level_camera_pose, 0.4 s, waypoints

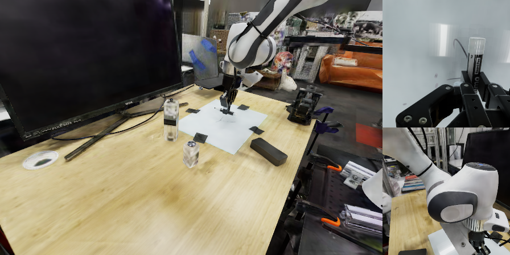R 178 364 762, -1 100 0, -58 -1 -82, 16. Camera 416, 3 52 85, 100 -5 0
R545591441499600500442499418016

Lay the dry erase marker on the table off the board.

R542587400500600500446500416000
